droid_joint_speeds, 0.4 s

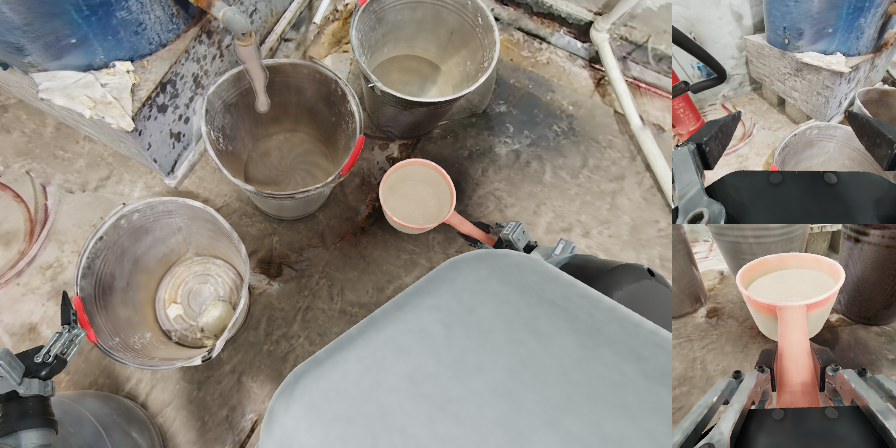R joints -130 66 51 101 25 21 -28, 175 -365 212, 82 26 -51, 31 -95 0, 30. L joints 99 -63 -73 -134 -38 36 26, 420 338 524, 93 -25 -29, -25 -97 1, 101. Camera 102 27 1200, 24 -16 -96, -57 -82 0

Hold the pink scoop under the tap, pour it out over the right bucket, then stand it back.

[0.52, 0.10, -0.27, -0.74, -0.21, 0.30, -0.06, 1.00, 0.00, 0.00, 0.00, 0.00, 0.00, 0.00, 0.00, 0.00]
